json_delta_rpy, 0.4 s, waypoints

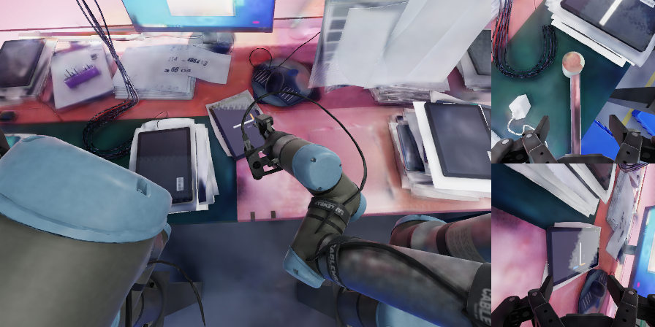R 433 -31 138, 63 31 -71, 63 32 71, 81. L 278 527 175, 14 -21 -97, -77 -64 3, 88. Camera 66 -1 750, 42 2 -91, 1 -100 -2

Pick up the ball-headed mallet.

{"right": {"position": {"x": -6.1, "y": -1.8, "z": 38.1}, "rotation": {"roll": 0.1, "pitch": 0.0, "yaw": 0.0}, "grip": 1.00}, "left": {"position": {"x": -0.1, "y": 0.0, "z": 0.0}, "rotation": {"roll": -0.1, "pitch": 0.1, "yaw": 0.0}}}
